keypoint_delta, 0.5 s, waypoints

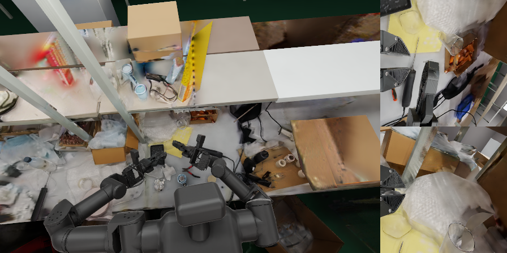R -112 1139 409, -70 42 58, 63 74 22, 10. L -179 1122 333, 64 42 64, 75 -52 -41, 20. Camera 1289, -2 91 42, 100 2 0

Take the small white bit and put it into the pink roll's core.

R499498501505507501493492497 L528515531498501501504496498
